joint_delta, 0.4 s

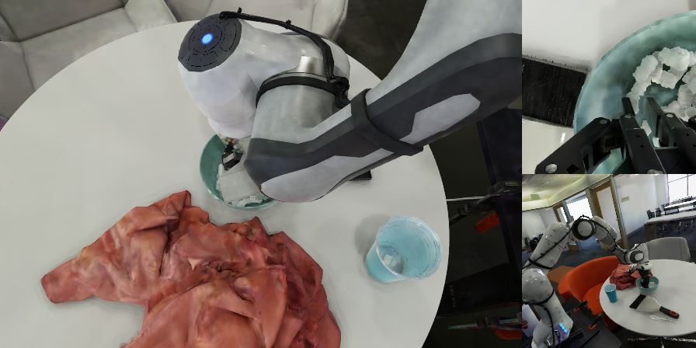R joints -3 49 -8 -97 -4 136 66, 606 -138 27, -18 -10 -98, 94 28 -21, 18. Camera 599 162 606, 3 -45 -89, -100 -7 0

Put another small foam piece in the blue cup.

R512503487486487524512501
